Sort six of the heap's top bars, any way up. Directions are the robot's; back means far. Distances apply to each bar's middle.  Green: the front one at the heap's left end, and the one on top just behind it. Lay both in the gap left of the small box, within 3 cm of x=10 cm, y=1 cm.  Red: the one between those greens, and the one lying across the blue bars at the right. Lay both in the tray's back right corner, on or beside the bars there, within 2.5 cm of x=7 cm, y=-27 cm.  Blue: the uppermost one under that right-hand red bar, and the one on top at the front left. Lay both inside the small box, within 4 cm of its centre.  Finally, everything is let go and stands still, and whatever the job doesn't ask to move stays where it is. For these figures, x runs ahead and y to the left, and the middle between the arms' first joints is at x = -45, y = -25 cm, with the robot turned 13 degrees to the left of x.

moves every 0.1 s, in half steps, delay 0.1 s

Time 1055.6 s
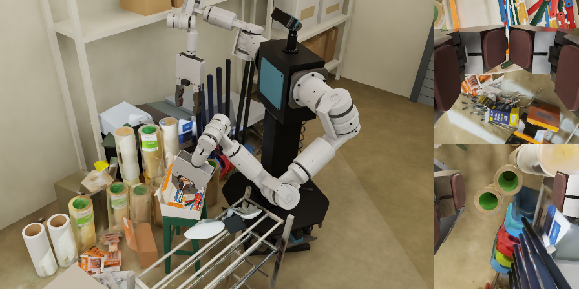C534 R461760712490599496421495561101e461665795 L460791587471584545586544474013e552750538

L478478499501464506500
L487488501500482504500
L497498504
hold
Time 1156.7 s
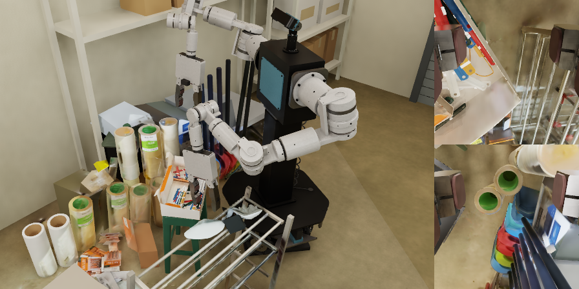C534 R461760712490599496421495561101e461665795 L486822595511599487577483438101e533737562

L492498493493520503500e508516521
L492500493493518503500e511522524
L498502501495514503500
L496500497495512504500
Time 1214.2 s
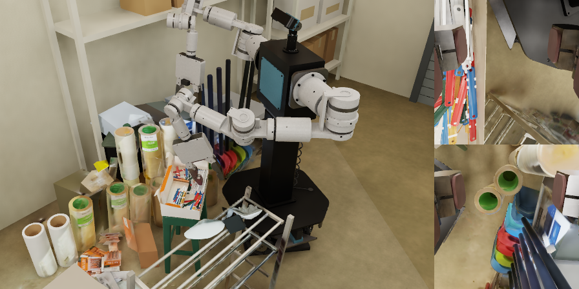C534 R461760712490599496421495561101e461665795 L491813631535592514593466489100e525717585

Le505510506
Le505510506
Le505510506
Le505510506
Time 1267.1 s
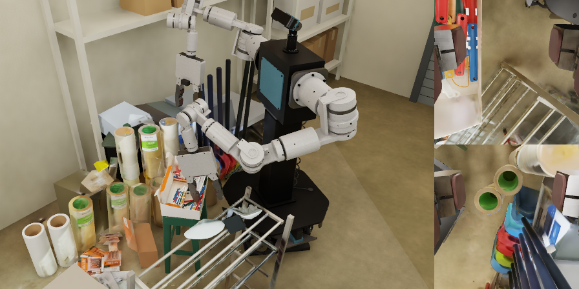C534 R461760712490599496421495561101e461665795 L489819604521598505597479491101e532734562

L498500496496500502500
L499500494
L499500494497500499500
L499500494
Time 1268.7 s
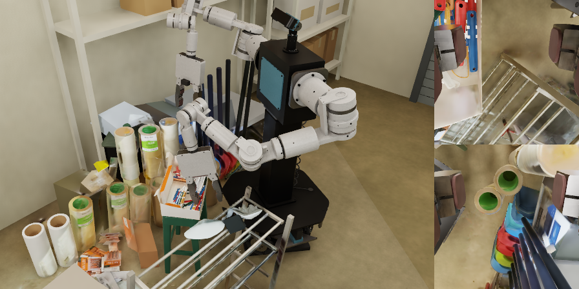C534 R461760712490599496421495561101e461665795 L489819601521598499597479491101e532734565

L500500496496500502500
L500500496
L500500496
L499500494497500499500
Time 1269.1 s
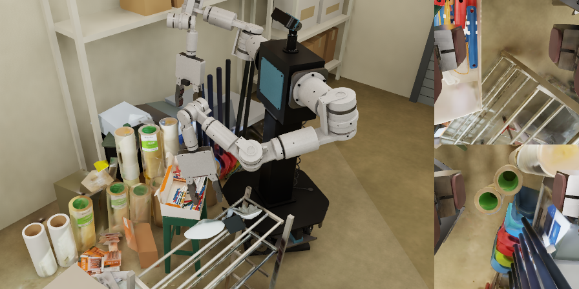C534 R461760712490599496421495561101e461665795 L488819600520598498597479491101e532734565

L497500495
L497500495
L500500496498500501500
L499500494
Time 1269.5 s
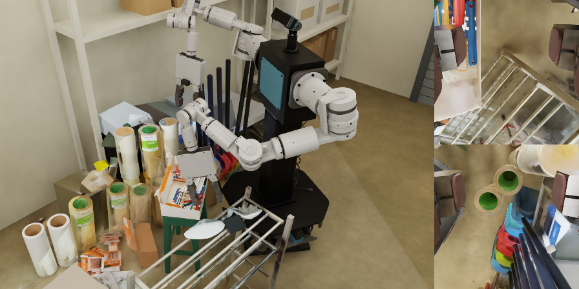C534 R461760712490599496421495561101e461665795 L488819598521598496597479492101e532734565

L499500494496500502500
L499500494e501504513
L498500496e501504513
L500500500497500499500
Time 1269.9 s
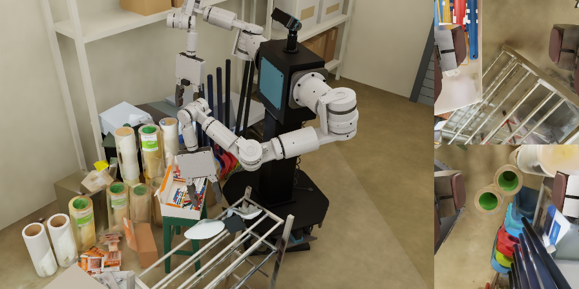C534 R461760712490599496421495561101e461665795 L488819597520598494598480492101e532734566

L500500496
L500500496
L499500494
L499500494498500501500
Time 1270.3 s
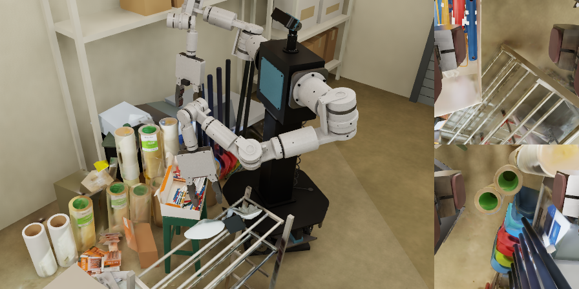C534 R461760712490599496421495561101e461665795 L488819597520598494597479492101e532734567

L499500494
L500500496496500502500
L500500496
L498500496
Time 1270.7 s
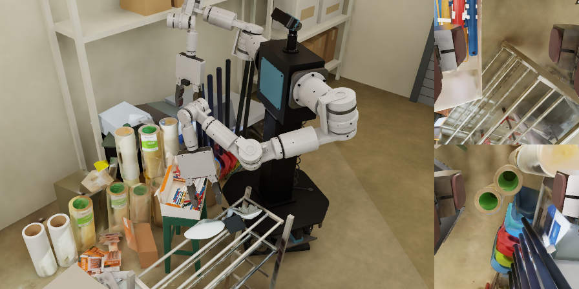C534 R461760712490599496421495561101e461665795 L488819596520598492598480493101e532735567

L498500496
L500500496497500499500
L500500496
L499500494
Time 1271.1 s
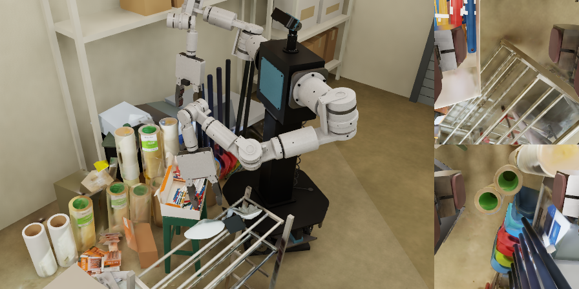C534 R461760712490599496421495561101e461665795 L488820594520598491598479493101e532735567

L499500494
L499500494498500501500
L500500496e502506510
L500500496e503506512
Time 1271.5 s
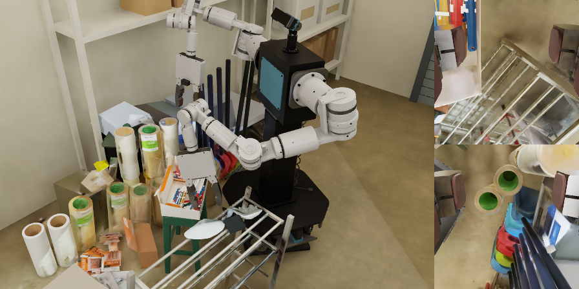C534 R461760712490599496421495561101e461665795 L488819593520598490598480493101e532734567

L501502497497500499500
L500502496
L500502496
L497500495
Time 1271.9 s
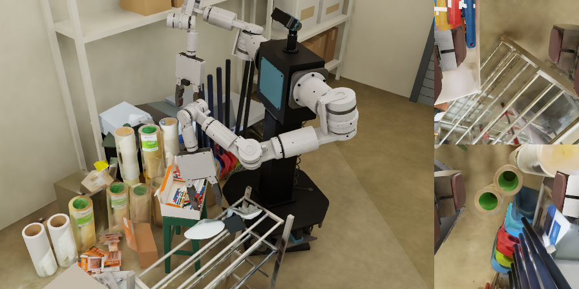C534 R461760712490599496421495561101e461665795 L488820593520597489598479493101e532735568

L499500494498500501500
L500500496
L500500496
L499500494498500501500
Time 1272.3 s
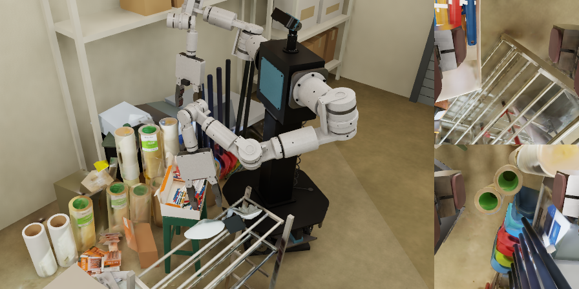C534 R461760712490599496421495561101e461665795 L488820592520597488598479493101e532735568

L499500494
L500500496498498501500
L498500496
L498502496497500499500
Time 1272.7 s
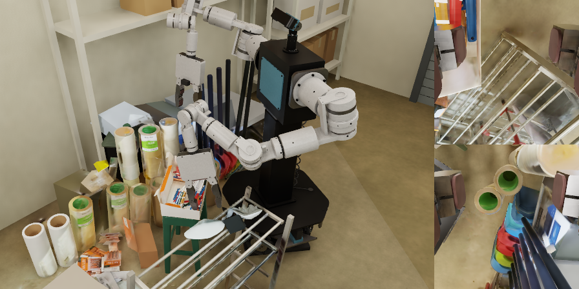C534 R461760712490599496421495561101e461665795 L488820591519597487598480494101e532735568

L499500494
L499500494
L500500496
L500500496498500501500
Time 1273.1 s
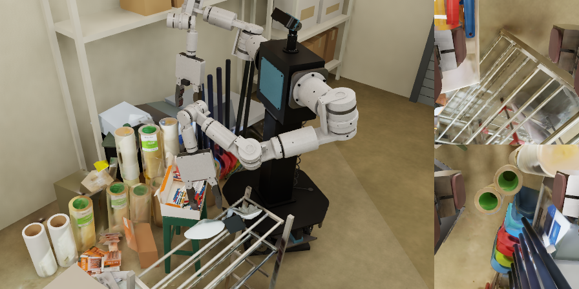C534 R461760712490599496421495561101e461665795 L488820590520597486598479494101e532735568

L500500496
L499500494
L499500494498500501500e502506510
L500502496e503506512
L501502497497500499500
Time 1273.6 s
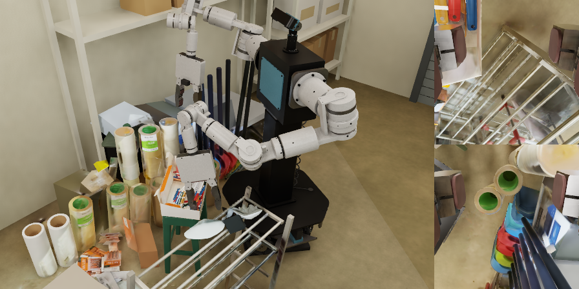C534 R461760712490599496421495561101e461665795 L487820588519597484598480495101e532736568

L500500496
L500500496
L500500496
L500500496498500501500
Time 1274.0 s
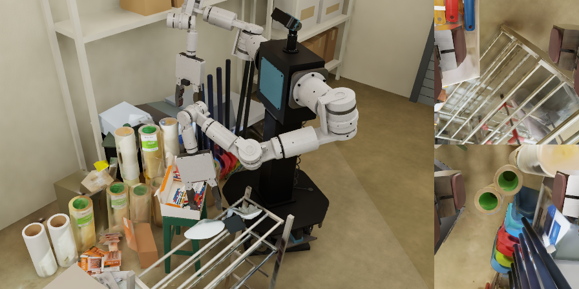C534 R461760712490599496421495561101e461665795 L487821588520597484598479495101e533736569

L499500494
L499500494
L499502494498500501500
L500502496
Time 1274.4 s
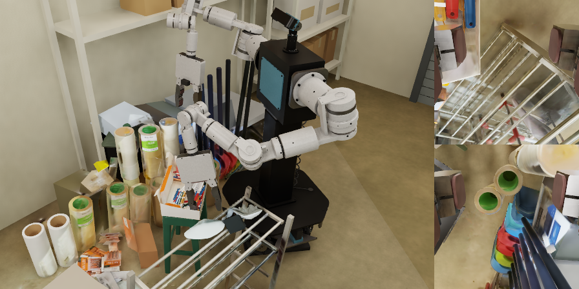C534 R461760712490599496421495561101e461665795 L487821587519597483598480495101e533736569

L500500496497500499500
hold
hold
hold
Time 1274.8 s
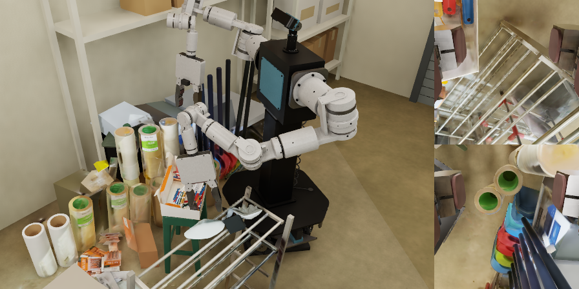C534 R461760712490599496421495561101e461665795 L488821586520596482598479495101e533736569

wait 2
L498502501
L498504501
L501504502
L501504502
L501504502
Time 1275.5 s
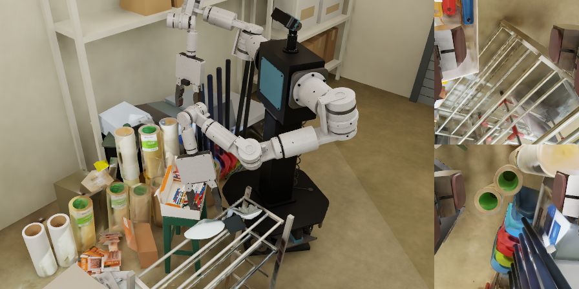C534 R461760712490599496421495561101e461665795 L488822586520596481598479495101e533736569

L500500500
L500500500
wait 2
L501500502
L500502504
L500502504
L500502504
L499504503
L501504502
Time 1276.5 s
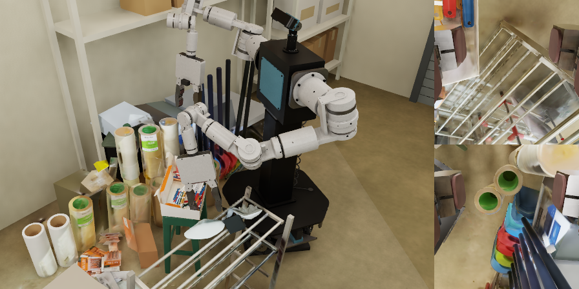C534 R461760712490599496421495561101e461665795 L487822586520596481598479495101e533736570

L500504500
L500506500
L501504502
L501504502
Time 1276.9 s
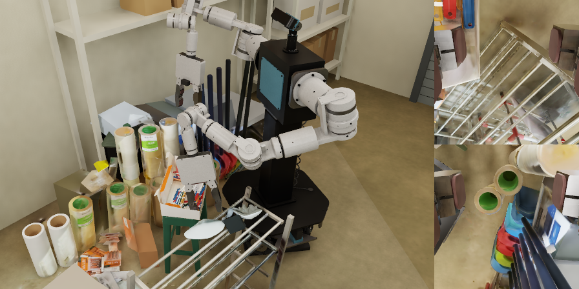C534 R461760712490599496421495561101e461665795 L487823587520596481598479495101e533737570

L501506502e506510508
L500506500e506510508
L502506504
L501504502
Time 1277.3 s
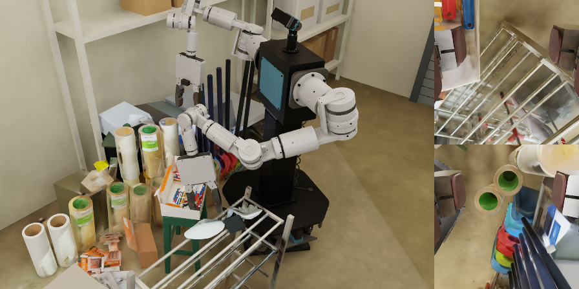C534 R461760712490599496421495561101e461665795 L488824586520596481598479495101e533737571

hold
L499502503
L500500504
L500500504
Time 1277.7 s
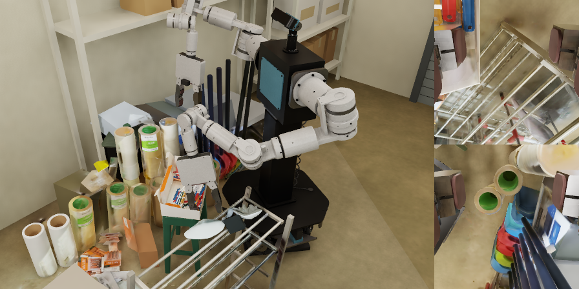C534 R461760712490599496421495561101e461665795 L488825587520596481598479495101e533738572

L498500505
L501500506
L501500506
L498500505
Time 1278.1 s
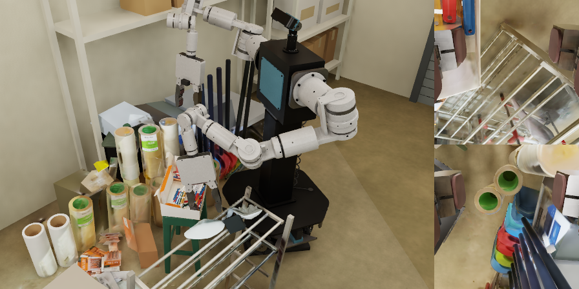C534 R461760712490599496421495561101e461665795 L488825588520596481598479495101e533737573

L498500505
L500500504
L500500504
L498498505
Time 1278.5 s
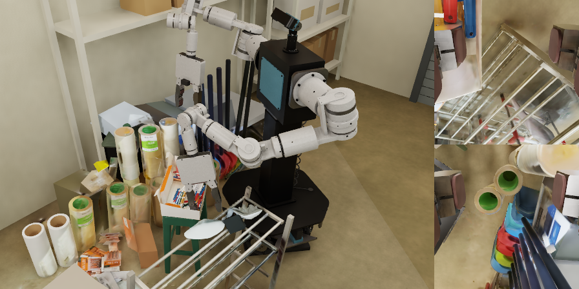C534 R461760712490599496421495561101e461665795 L487825589520596481598479495101e533737573

L498498505
L498498505
hold
L499500503
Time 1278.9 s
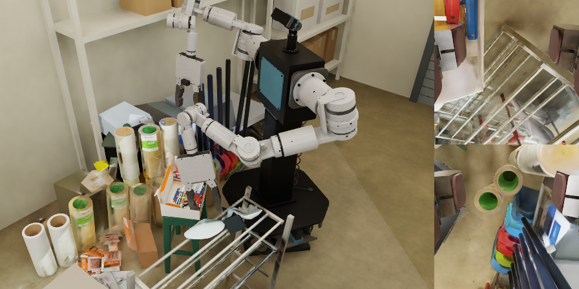C534 R461760712490599496421495561101e461665795 L487824590520596481598479495101e533737574

L500500504
L498500505
L498500505
L500498504
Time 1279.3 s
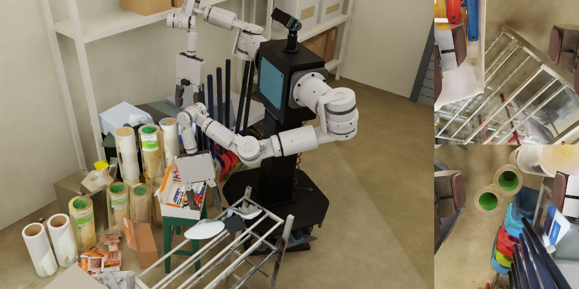C534 R461760712490599496421495561101e461665795 L487824590520596481598479496101e533736575

L499498507
L498500505
L498500505
hold
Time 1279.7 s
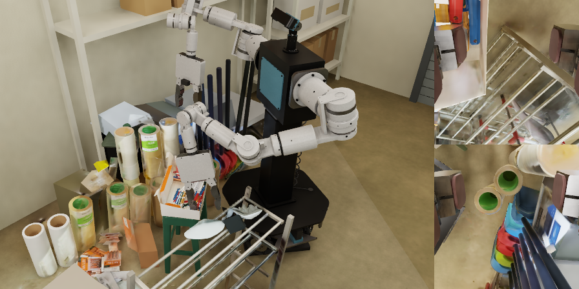C534 R461760712490599496421495561101e461665795 L487824591520596481598479495101e532736576

L500500504
L500500504
L498498505
L498500505
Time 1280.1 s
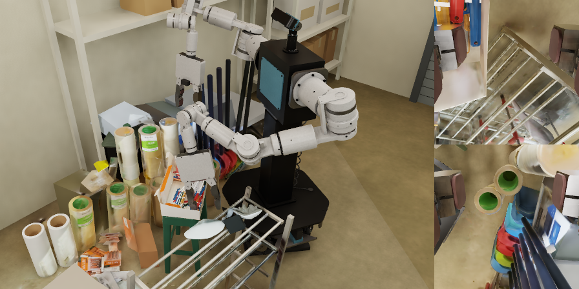C534 R461760712490599496421495561101e461665795 L486824592520596481598479496101e532736576

L498500505
L500498504
L500500504
L498500505
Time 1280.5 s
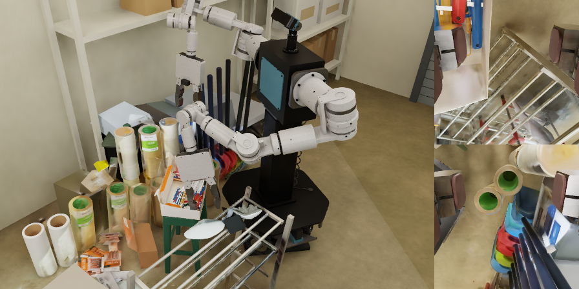C534 R461760712490599496421495561101e461665795 L486824593520596481598479496101e532735577

L498500505
L498500505
hold
hold
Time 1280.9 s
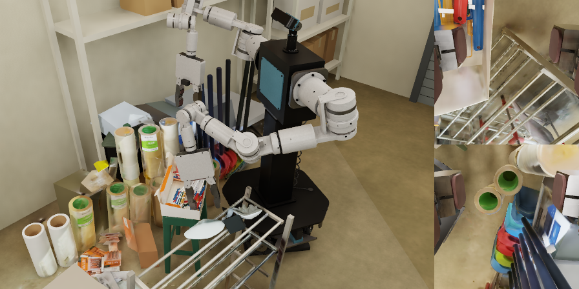C534 R461760712490599496421495561101e461665795 L486824594520596481598479496101e532735578

hold
hold
L504488500511500499500
L509478500522500499500
L512486501523498498500
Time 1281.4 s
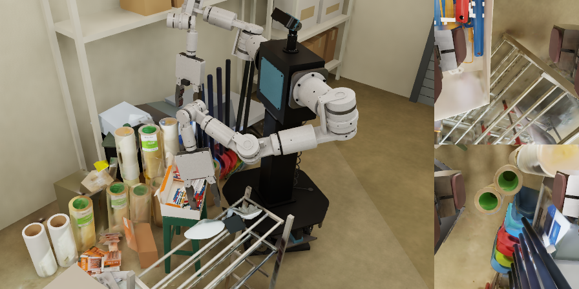C534 R461760712490599496421495561101e461665795 L486822595520597487598479494101e532735575

L510496507523498498500
L509500509522500499500
L508500507517500499500
L508502507514498498500e504502467
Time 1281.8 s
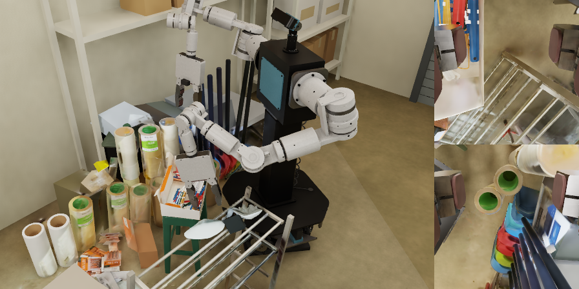C534 R461760712490599496421495561101e461665795 L488821596521598502597479491101e534738566

L505500506512498497500e503498470
L504500503510498498500
L503500505511500499500
L503500505509500500500
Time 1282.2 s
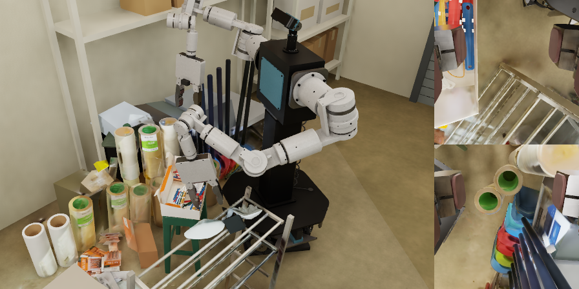C534 R461760712490599496421495561101e461665795 L489821598523597511597478489101e535739561

L504500505506498499500
L504500505505500497500
L504500505505500497500
L504502503506498499500
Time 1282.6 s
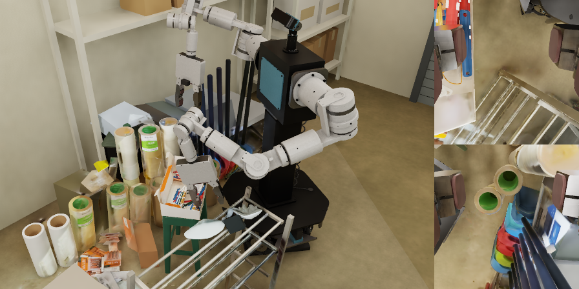C534 R461760712490599496421495561101e461665795 L490821599524596516597478488101e536740559

L502500504
L502500504504500500500
L502500504506500499500
L504500503505500497500
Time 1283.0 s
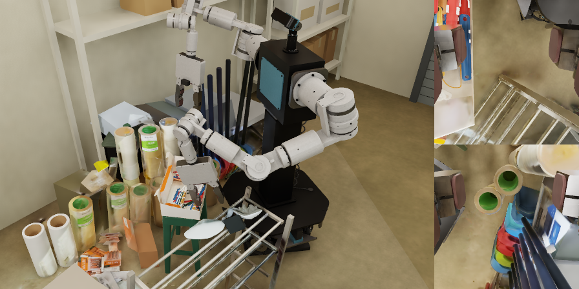C534 R461760712490599496421495561101e461665795 L491821600524595520597478488101e537740558

L504500503505500497500
L502500504
L502500504504500500500
L503500505506500499500
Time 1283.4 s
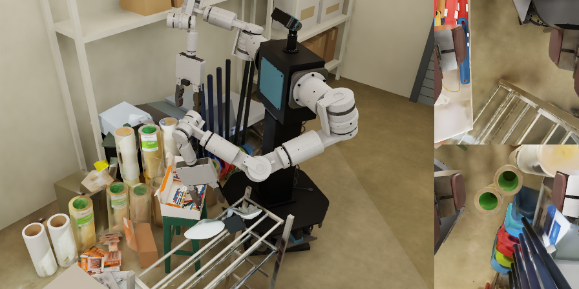C534 R461760712490599496421495561101e461665795 L491821601525594523597478487101e537740557

L504500503
hold
hold
hold
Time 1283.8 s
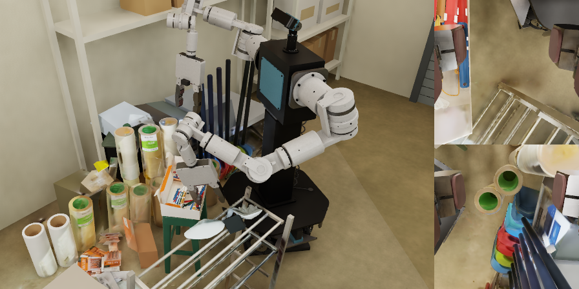C534 R461760712490599496421495561101e461665795 L491821601525593525597478486101e538741556

hold
L501502502
L501504502
L501504502
L502504504
L502504504
L501504502
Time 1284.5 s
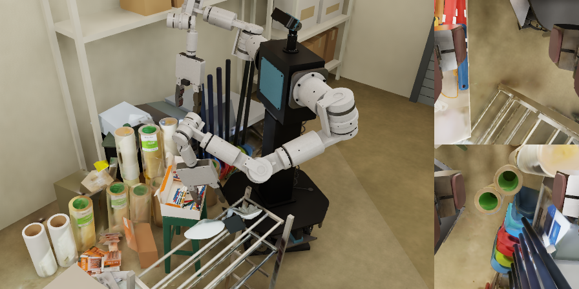C534 R461760712490599496421495561101e461665795 L492821602525593525596478486101e538741556

L498504501
L498504501
L500504500
L500504500
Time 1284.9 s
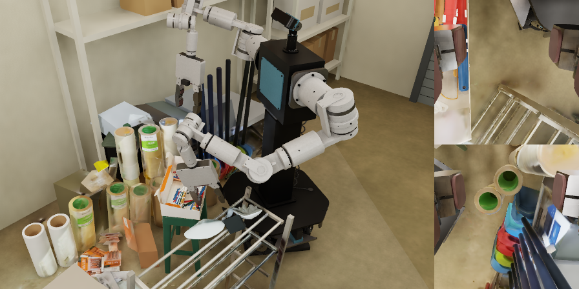C534 R461760712490599496421495561101e461665795 L492822602525593525597478487101e538742556

L499504498
L501504497
L501506497
L500506500
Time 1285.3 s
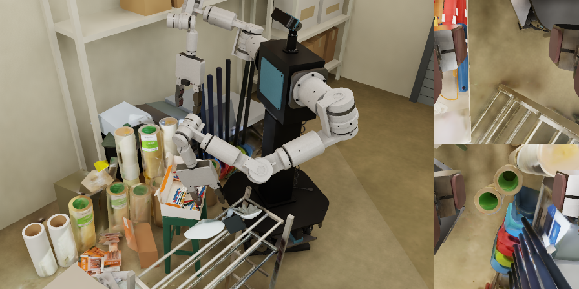C534 R461760712490599496421495561101e461665795 L492823602525593526597478486101e538742556

hold
L500502500
L500500500
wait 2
L500498500
L500496500
hold
L498498501
L496498502
L496498500
hold
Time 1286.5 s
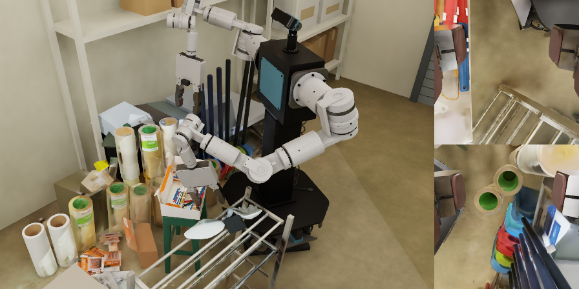C534 R461760712490599496421495561101e461665795 L491823602525593525597478487101e538742556

L498500501
L496500502
L496500500
L494500501
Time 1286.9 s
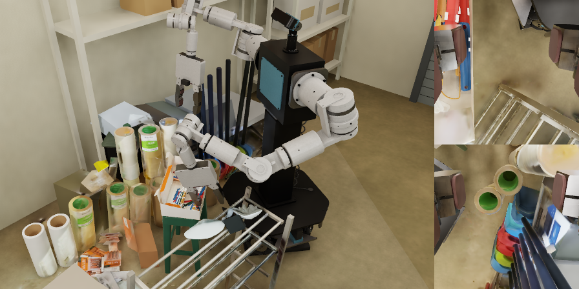C534 R461760712490599496421495561101e461665795 L491823602525593525597478487101e538741557

L494498501
L496498500
L496500502
L495500503
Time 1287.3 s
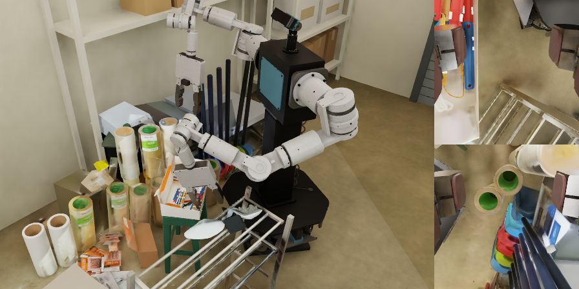C534 R461760712490599496421495561101e461665795 L490823602525593525597478487101e537740557

L494500501
L496500500
L496498500
hold
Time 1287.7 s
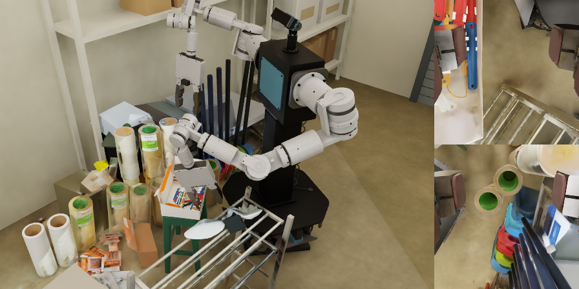C534 R461760712490599496421495561101e461665795 L489823602525593525597478487101e536739557

hold
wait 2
L504500498
L505498497
L505498497
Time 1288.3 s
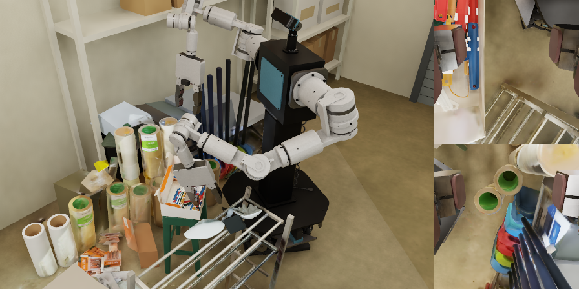C534 R461760712490599496421495561101e461665795 L488823602525594525597478486101e536739558

L503498496
L505500496
L505500497
L504500498
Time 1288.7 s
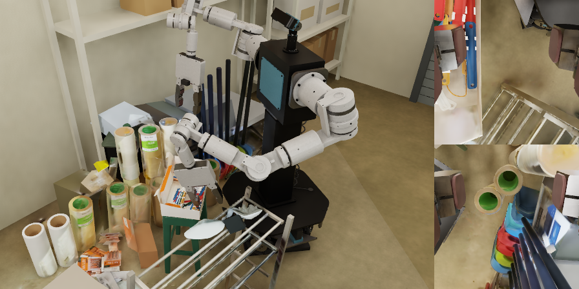C534 R461760712490599496421495561101e461665795 L489822601525594525597478486101e537740557

L504498498
L504500498
L504500498
L504500498
